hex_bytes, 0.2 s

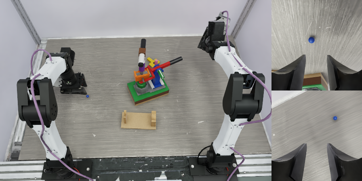R 341 795 724, 25 57 78, 92 12 -38, 37. L -262 898 537, 0 100 4, -9 -4 99, 38. Camera 959, -1 86 51, 100 1 0

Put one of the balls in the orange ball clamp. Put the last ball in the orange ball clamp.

78A8D89177CB7777949457FE8088047F27F77FA94B
